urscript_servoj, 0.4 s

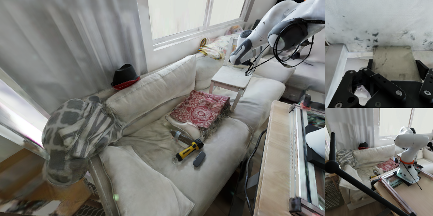R joints -34 82 -36 -62 11 163 49, 433 -740 354, -4 -61 -79, 100 -6 0, 85. Camera 322 482 825, 48 -54 -69, -78 -62 -7
servoj([-0.5954, 1.4251, -0.6366, -1.0771, 0.1955, 2.8398, 0.8618])
rq_move(8)

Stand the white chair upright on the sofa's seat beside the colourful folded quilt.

servoj([-0.5423, 1.6173, -0.8446, -0.9516, 0.1859, 2.9014, 1.0629])
rq_move(125)
